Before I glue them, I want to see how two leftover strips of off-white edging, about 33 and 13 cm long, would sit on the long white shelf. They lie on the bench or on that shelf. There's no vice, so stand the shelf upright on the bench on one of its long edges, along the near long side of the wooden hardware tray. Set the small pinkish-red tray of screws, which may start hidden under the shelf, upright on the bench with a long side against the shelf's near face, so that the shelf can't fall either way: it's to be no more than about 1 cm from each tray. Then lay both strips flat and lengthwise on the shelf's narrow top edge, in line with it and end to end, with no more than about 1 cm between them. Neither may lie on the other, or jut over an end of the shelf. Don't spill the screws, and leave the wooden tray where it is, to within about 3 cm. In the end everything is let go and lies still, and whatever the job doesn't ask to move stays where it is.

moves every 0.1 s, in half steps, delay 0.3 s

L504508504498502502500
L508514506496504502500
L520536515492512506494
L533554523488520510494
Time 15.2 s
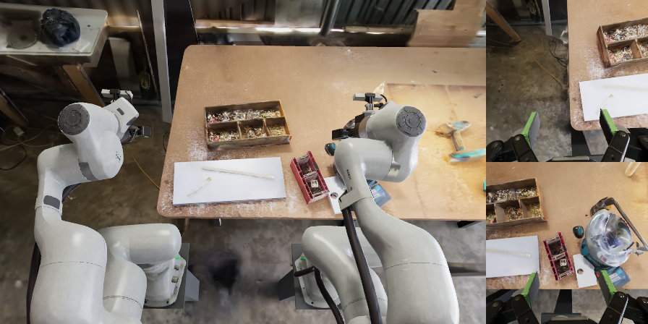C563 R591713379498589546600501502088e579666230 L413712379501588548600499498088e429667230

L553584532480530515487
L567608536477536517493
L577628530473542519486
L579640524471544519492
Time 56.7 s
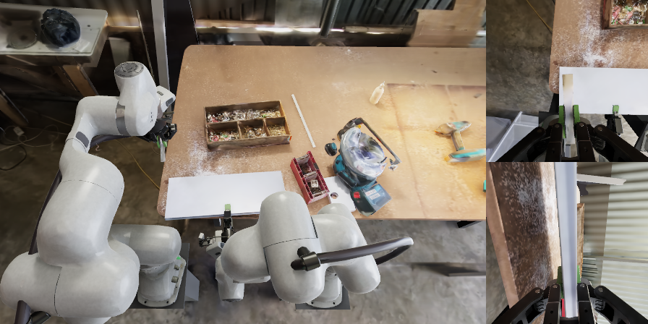C563 R489786347494528596497404528017e533656282 L434726377500600500599500515013e427647258

R471414585454492497490
R465410591456490499490
R463406595456490499490
R465404601458492499490
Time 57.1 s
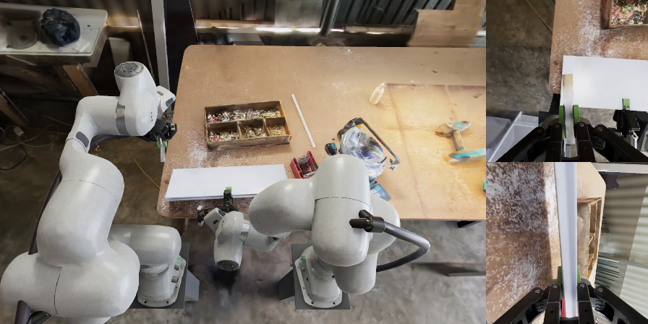C563 R490777359497553585495415553017e556644295 L434726377500600500599500515013e427647258

R461400605458494501490
R459402609458492503490
R458402615460492505490
R464408619460492505490
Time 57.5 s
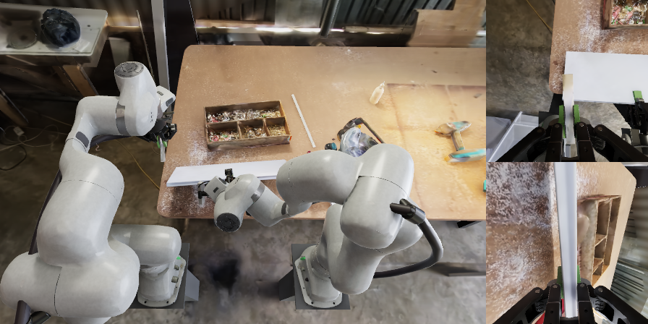C563 R493770370499574567492433574017e572641300 L434726377500600500599500515013e427647258

R468410625462492507490
R476418629464490507490
R482424635468490509490
R488436636472492507490
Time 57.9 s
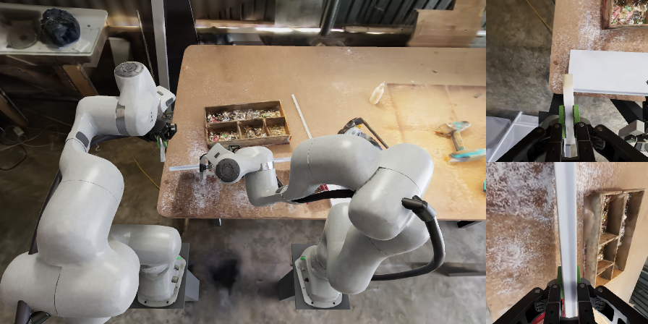C563 R495764380502588547491454588017e577641302 L434726377500600500599500515013e427647258

R492446640474494503490
R498462640480496499490
R502472642484498496490
R504484642492498496490
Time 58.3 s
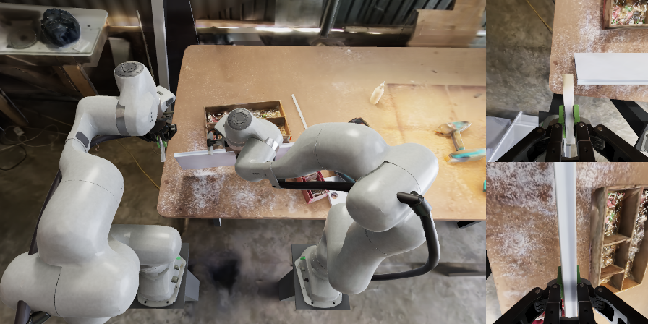C563 R500760390498598521489479597017e577641305 L434726377500600500599500515013e427647258

R508492640496498494490
R506494634504498494490
R498492624508498496490
R481482609512498500490
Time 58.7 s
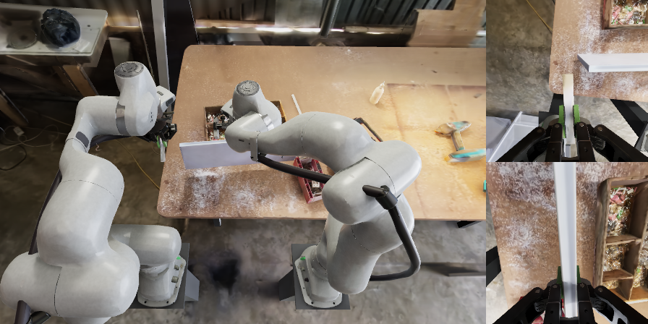C563 R505761399498600501488499599017e566643308 L434726377500600500599500515013e427647258

R469474595514496502490
R463466583514496504490
R460462577514496506490
R462458575514498506490
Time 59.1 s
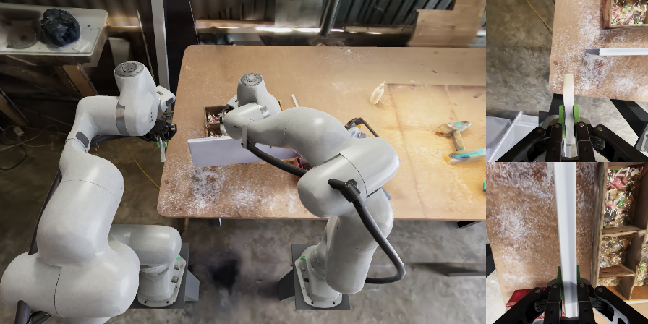C563 R510765405501600498489503599017e557645311 L434726377500600500599500515013e427647258

R464458575514498506490
R466460575516498504490
R466460575516498504490
R466462569514498504490
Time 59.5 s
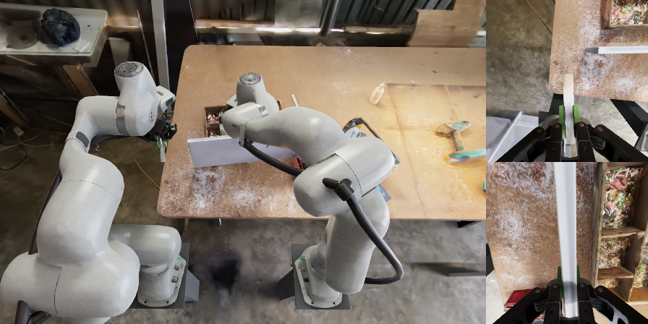C563 R510765406501600497488503599017e555646312 L434726377500600500599500515013e427647258

R468466561514498504490
R473470547512498504490
R479476531508498504490
R488482516
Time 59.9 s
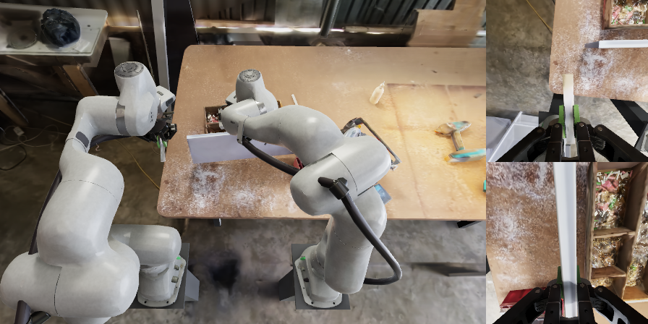C563 R508764410501600499488501599017e554647312 L434726377500600500599500515013e427647258

R496490504
R502494498
R504498496
R502498494
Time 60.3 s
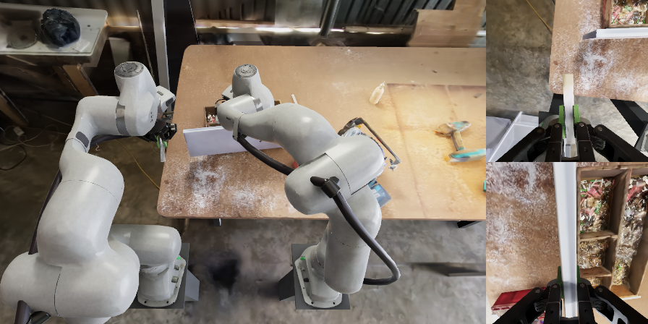C563 R505761415500600504487496599017e551648313 L434726377500600500599500515013e427647258

R500498494
R500498494
R500498494
R500510500
R502522508
R502522508
R504528514500500498490
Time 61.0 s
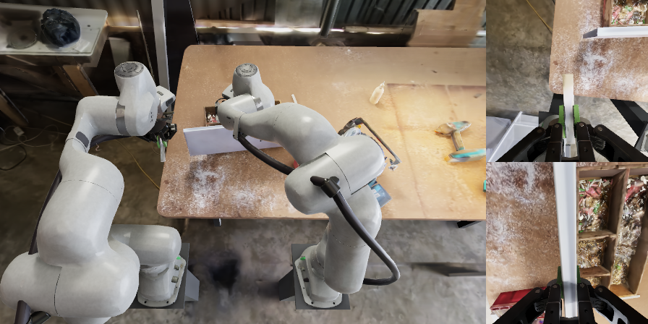C563 R505761416499600504487496599017e551648314 L434726377500600500599500515013e427647258

R505532518
R503534520
R503530518
R501524518
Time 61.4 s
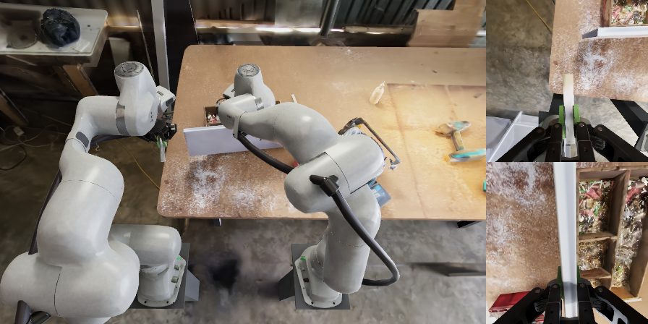C563 R505762416498600503487497599017e551648314 L434726377500600500599500515013e427647258

R500520516
R498518514
R498516514
R500518514
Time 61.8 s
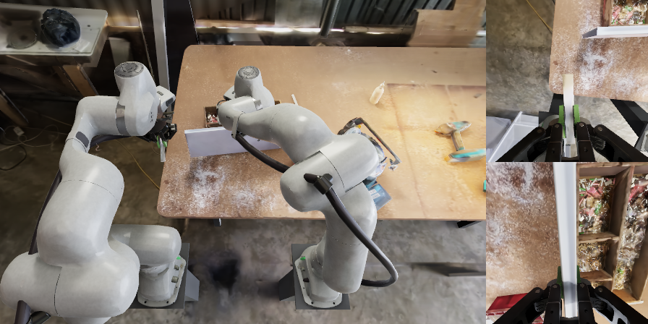C563 R506766417498600503487497599017e549650315 L434726377500600500599500515013e427647258

R500518514
R500520514
R500520512
R500518512
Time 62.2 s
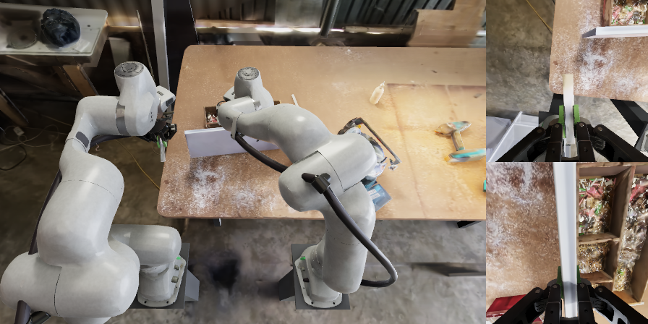C563 R506767417498600503487497599017e548650316 L434726377500600500599500515013e427647258

R502514512
R502512512
R502510512
R502510512
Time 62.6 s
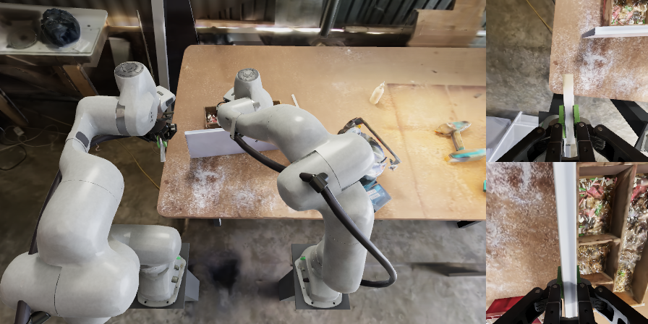C563 R506768417498600503487497599017e547651316 L434726377500600500599500515013e427647258

R500508510
R500506508
R498504506
hold
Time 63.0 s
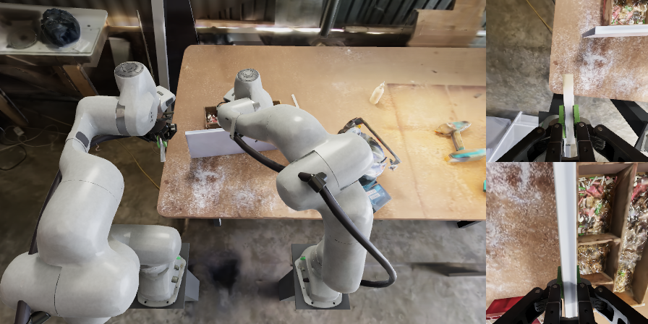C563 R506769418499600503487497599017e547651316 L434726377500600500599500515013e427647258

hold
hold
hold
hold
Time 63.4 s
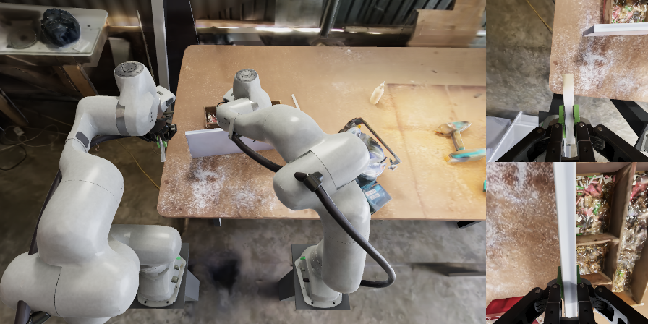C563 R506770419500600503487497599017e546652317 L434726377500600500599500515013e427647258

R502502498
R502504498
R502504498
R502504498
R502504498
R502504498
R502504498
R502504498
R502504498
R502504496
R502504496
R502504496
R502504496
R502504496
R502504496
R502504496
R502504496
R502504496
R502504496
R502504496
R502504496
R502504496
R502504496
R502504498
R502504496
R502502498500500498540
R502500498500500498540
R502498498500500498540
R502496498500500498537
R502484500500502498525
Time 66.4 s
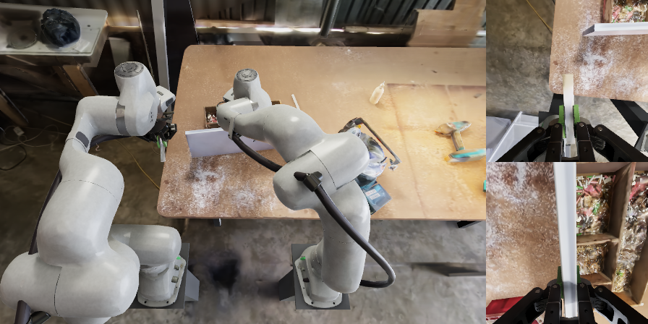C563 R506770419499600503487497599026e545652317 L434726377500600500599500515013e427647258

R502474500500502498513
R504444500
R504416498
R533396475498498498500
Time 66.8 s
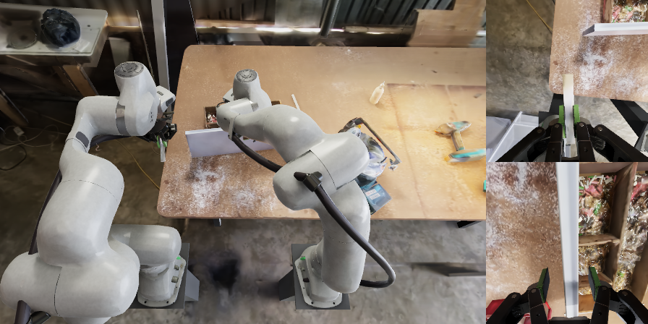C563 R505770419499600503487497599063e546651317 L434726377500600500599500515013e427647258

R563384450498496496500
R602410421498494498500
R625442394496492500500
R640486380494488502500
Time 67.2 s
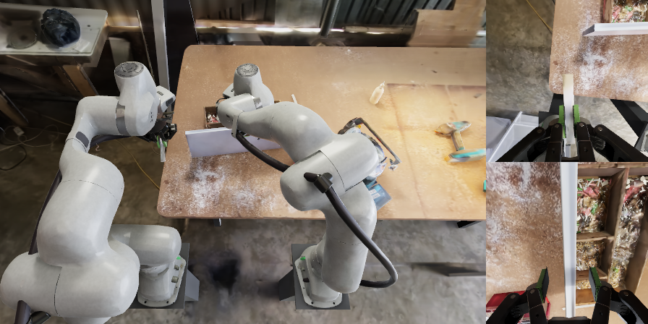C563 R508759418500600504483496599063e555648314 L434726377500600500599500515013e427647258

R644516378494486504500
R643540390494486504493
R639554406498488506493
R636566418498486504488
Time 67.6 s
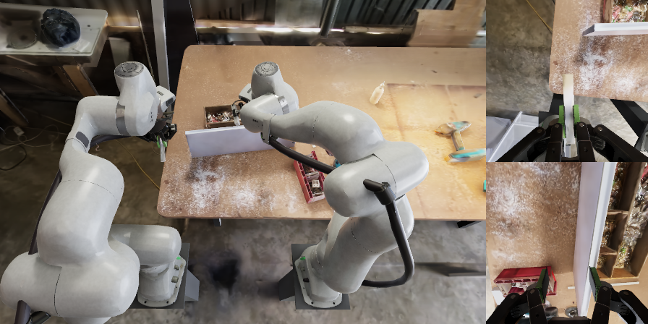C563 R528754406502600502476498597063e576642307 L434726377500600500599500515013e427647258

R636572428498484504495
R634574434500484504491
R632572440500484502500
R616564446500486502500
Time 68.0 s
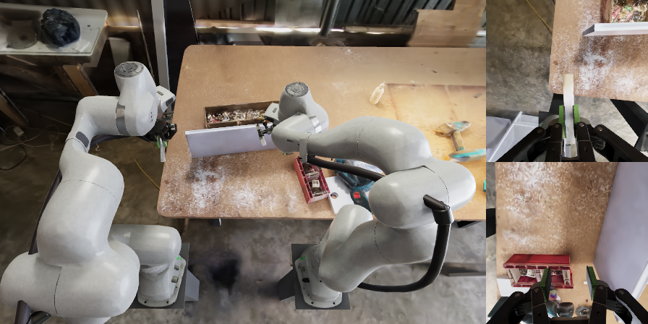C563 R549764393501600500469500595051e595642299 L434726377500600500599500515013e427647258

R603556453500488502500
R581548464500490502500
R567542474500492502500
R546532485
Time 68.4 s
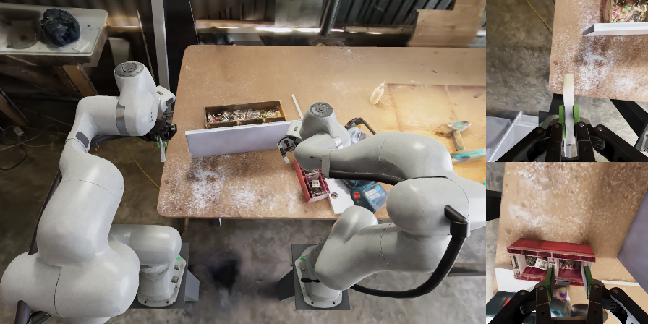C563 R568776384501600500461500592046e602643294 L434726377500600500599500515013e427647258

R534524493
R526514501
R524508505
R524506507
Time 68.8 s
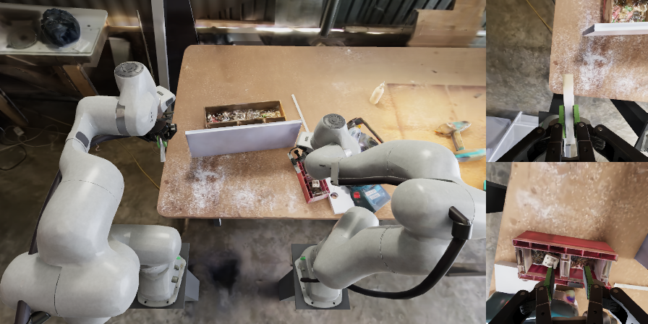C563 R574782380498600500458499591046e604644293 L434726377500600500599500515013e427647258

R524506507500500494500
R524506507500500494500
R520504507
R514502508
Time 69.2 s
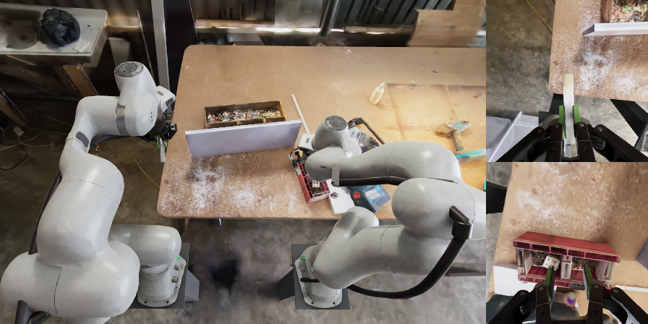C563 R574783380497600500458499591046e605644293 L434726377500600500599500515013e427647258

R508502508
R506500508
R504500508
R502498506
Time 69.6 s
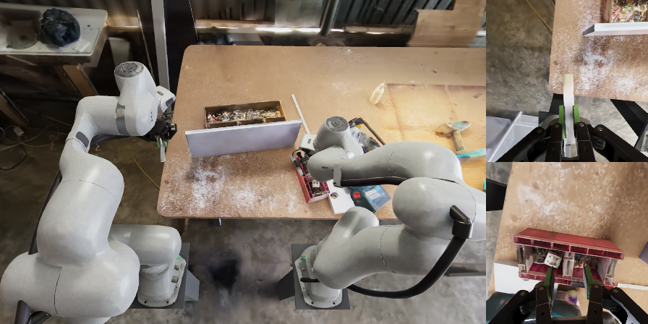C563 R576783379498600500458500591046e605644293 L434726377500600500599500515013e427647258

hold
hold
hold
hold
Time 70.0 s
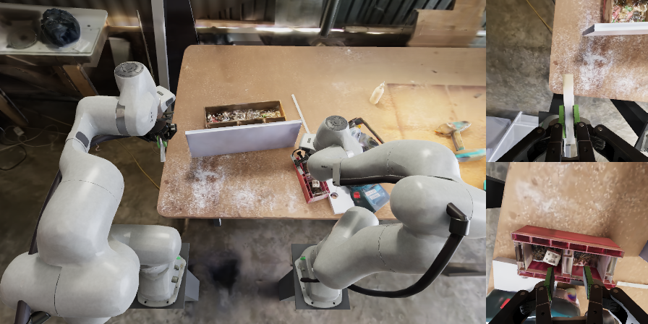C563 R577783381500600500457500591046e604644294 L434726377500600500599500515013e427647258

hold
hold
hold
hold
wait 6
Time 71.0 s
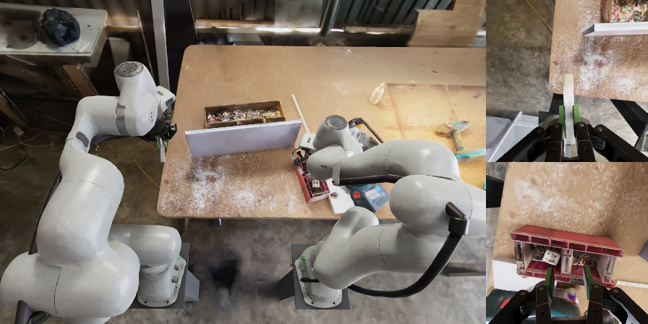C563 R577783381500600500458500591046e603644294 L434726377500600500599500515013e427647258

Re500500496
R498494502502502500500e492498494
R500490506e480494491
R504486510504504500500e466490487
R508486510504506500500e450486488
R512492510504504500500e434484492
R514502506502502498500e422482502
R514518502500502498500e414484517
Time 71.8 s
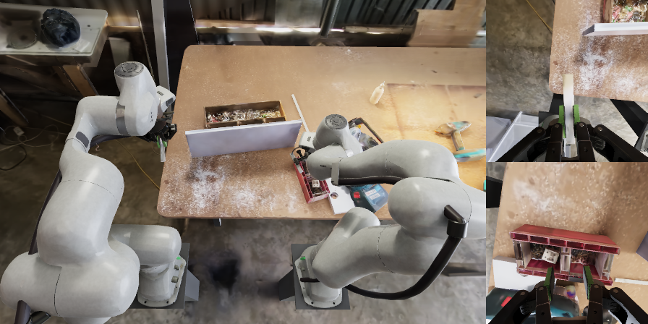C563 R577780382500600502460498592046e601643292 L434726377500600500599500515013e427647258

R514530498e415486529
R512542494498502500500e421490538
R510548492496502500500e429494544
R508550488e439498548
